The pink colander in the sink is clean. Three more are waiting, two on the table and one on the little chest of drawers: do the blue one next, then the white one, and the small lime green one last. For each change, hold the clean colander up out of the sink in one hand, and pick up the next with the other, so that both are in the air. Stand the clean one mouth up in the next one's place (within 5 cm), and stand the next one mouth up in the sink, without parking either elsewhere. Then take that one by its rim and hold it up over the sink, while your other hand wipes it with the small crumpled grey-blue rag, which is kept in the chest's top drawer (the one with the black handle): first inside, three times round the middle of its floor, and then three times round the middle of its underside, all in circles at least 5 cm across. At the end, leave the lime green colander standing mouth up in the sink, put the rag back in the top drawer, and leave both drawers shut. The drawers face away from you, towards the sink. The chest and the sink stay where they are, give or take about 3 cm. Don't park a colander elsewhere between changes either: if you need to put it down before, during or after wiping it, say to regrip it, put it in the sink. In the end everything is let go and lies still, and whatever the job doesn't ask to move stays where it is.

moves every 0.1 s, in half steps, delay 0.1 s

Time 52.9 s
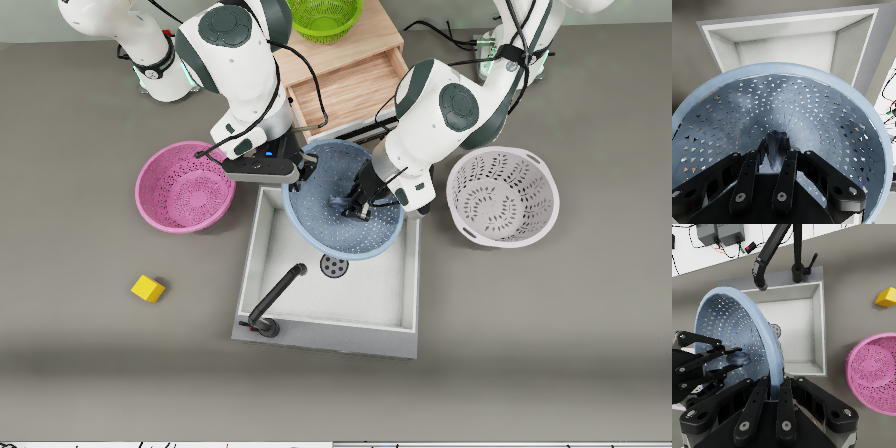C570 R474684336512598484402514512012e389594436 L500699330456590495481486403035e590600428

L483536576
L480516571
R505496497 L460492561
R508490494 L443476544
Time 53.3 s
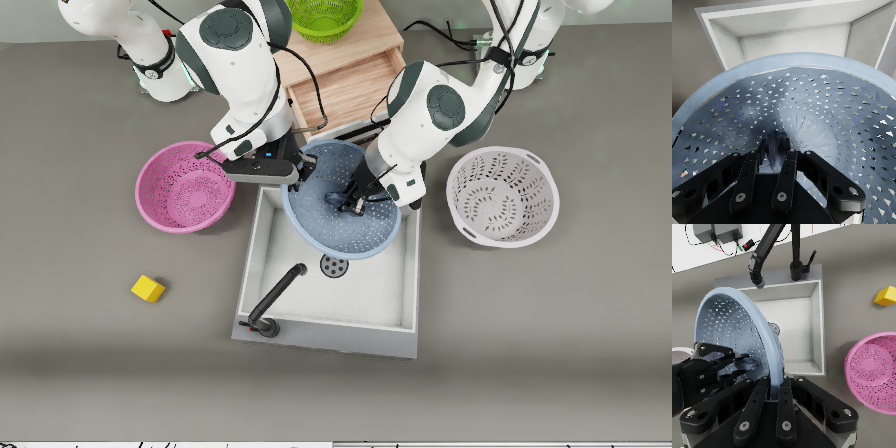C570 R473685336511598485402513513012e389594436 L497705336456590496479485403035e589600429

R508490494 L446476531
R507490495 L440472501
R505492497 L438474474
R502496498 L446482465501496494490
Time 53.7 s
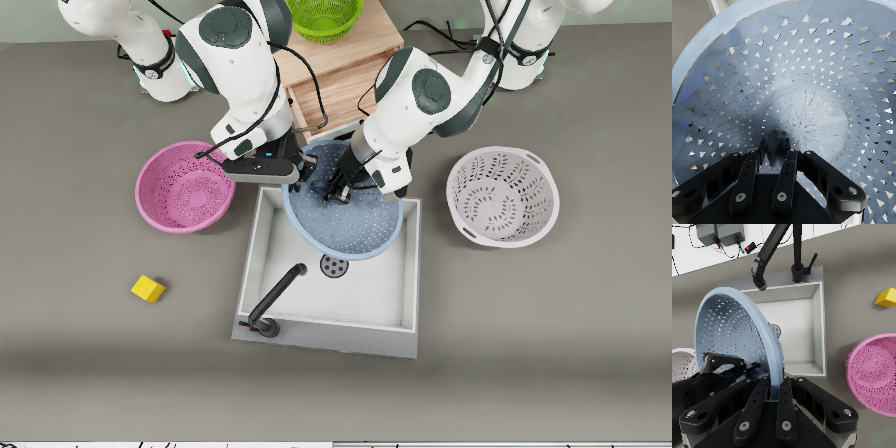C570 R474684335512598483402514512012e389594436 L489700340454589496480485403035e588600431

L457494437501496494490
R499504504 L468502417502496492490
R501504504 L475508420500496492490
R501506504 L497516413500496492490
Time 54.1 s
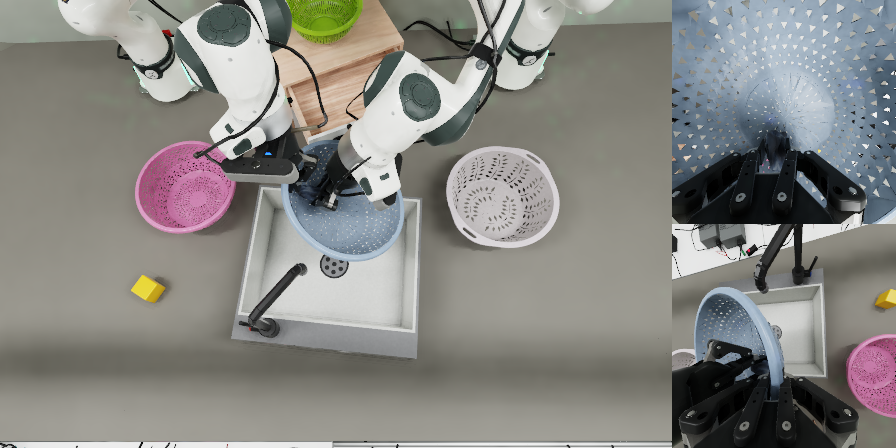C570 R474683335513598483402515512012e389594436 L484696334453588497480486403035e585604427

R501506504 L515522409499496494490
R501504504 L520524422499496494490
R501504504 L540534433499498494490
R501504504 L558542445499500494490
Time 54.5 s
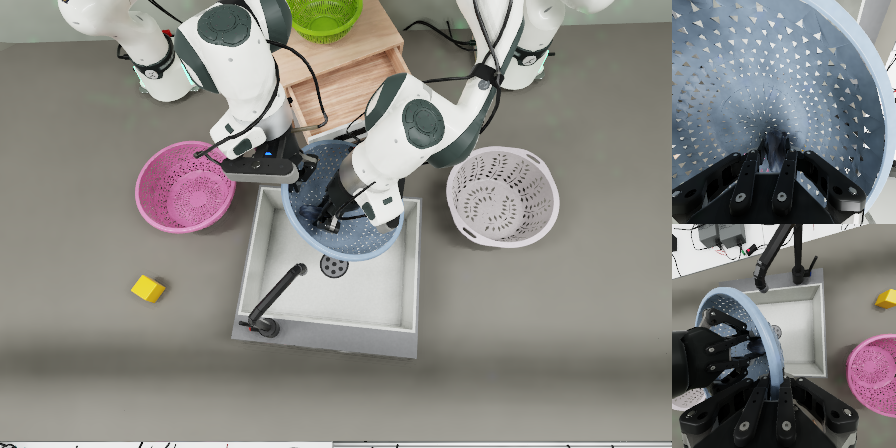C570 R474683335512598483402515512012e389594436 L485696323454589496481486403035e583609421

R502504502 L554540461499500494490
L563544486
L570550510
L563546522
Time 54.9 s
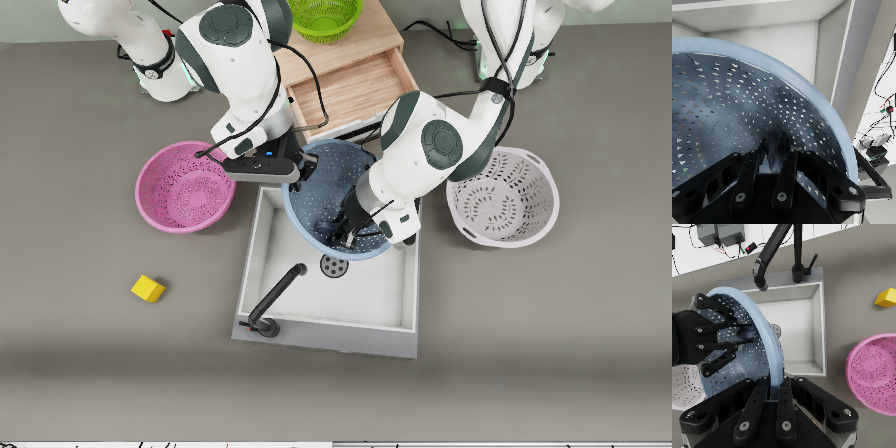C570 R474684336512598484402514512012e389594436 L492699316455589495481485403035e584610418

L564542545
R502494498 L563536568
R502492498 L554532570
R502492498 L538524587
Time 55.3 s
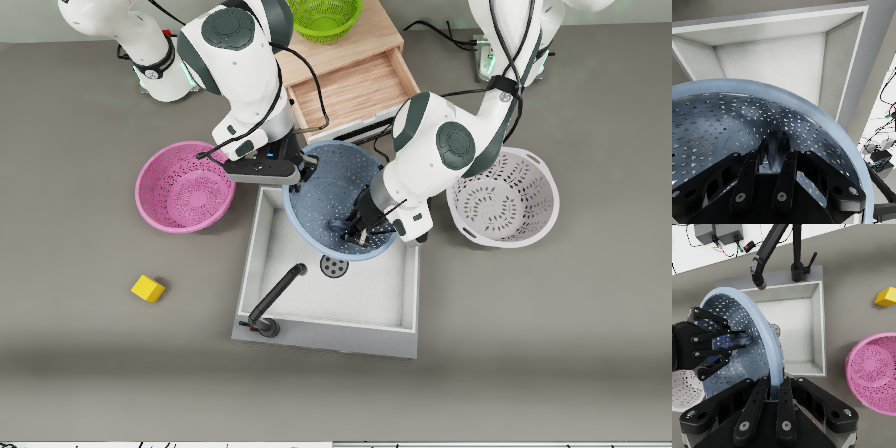C570 R474685336511598484402513513012e389594435 L500705320456590495481485403035e587607420

R502492498 L519516605
R501492496 L509510596
R501492496 L484500597
R501492496 L467490593
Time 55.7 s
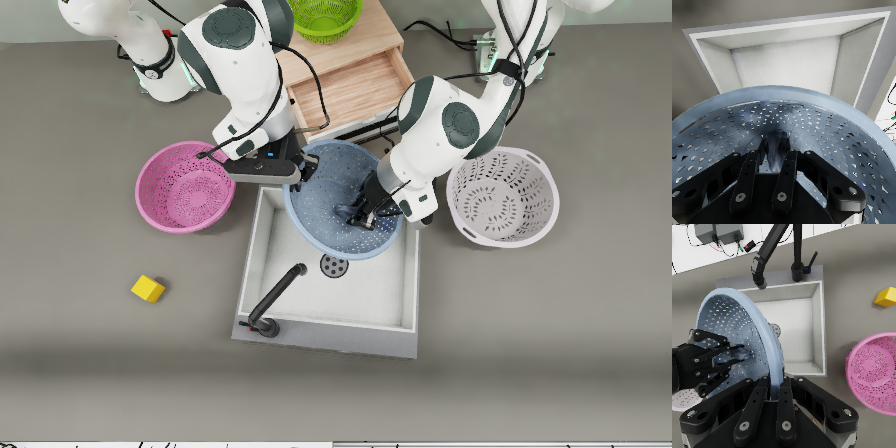C570 R474685336511598484402514512012e389594435 L502706330456590495481485403035e590602426

R500494498 L464490578
R500496498 L448484558
L437482541
L445486526
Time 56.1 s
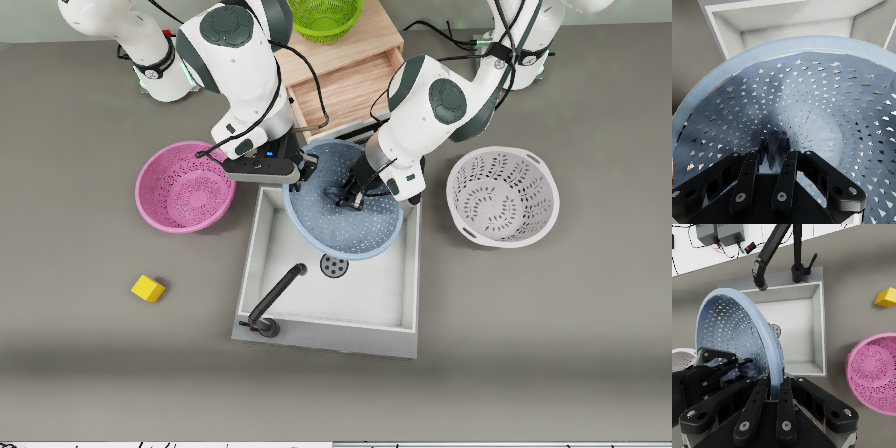C570 R474684336512598484402514513012e389594436 L497703338454589496480485403035e591599430

L439482498
L434482473501498494490
R500504502 L443490462501498494490
R499508504 L453498436502498492490
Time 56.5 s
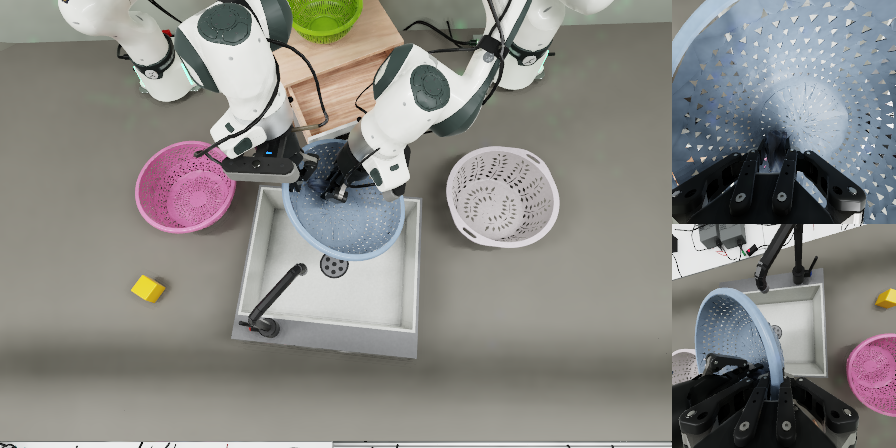C570 R474683335513598483402515513012e389594436 L487697340453588496480485403035e589600430

R497510505 L466506414500496492490
R499510506 L475508420500496492490
R499510506 L497518413500496492490
R499508506 L516526409500496492490
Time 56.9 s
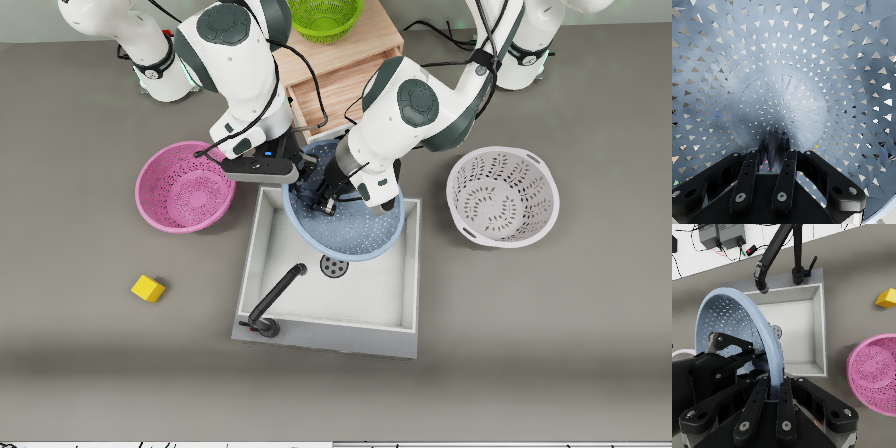C570 R474683335513598483402515513012e389594436 L483695331453588497479486403035e585605425

R501506504 L522528421500496492490
R502504502 L542536432499496494490
L560542444499500494490
L556540459499500494490
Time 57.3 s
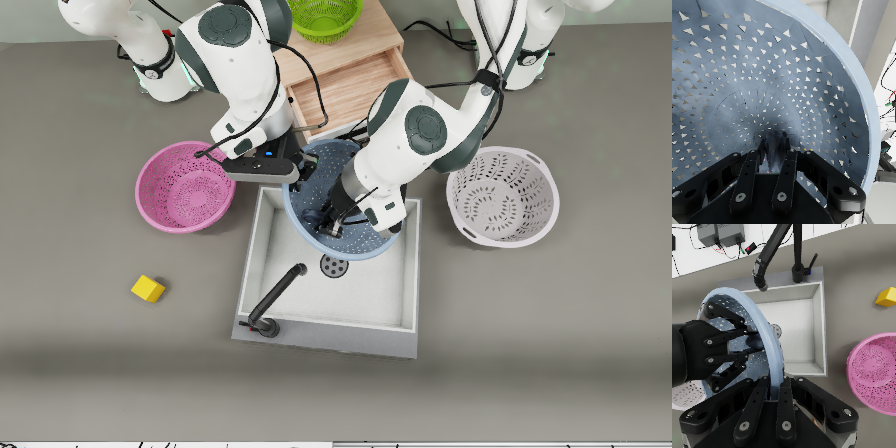C570 R474684336513598484402515513012e389594436 L487697321454589496482486403035e584610419

L565544484
L572548510
L563544522
R500496498 L564542545
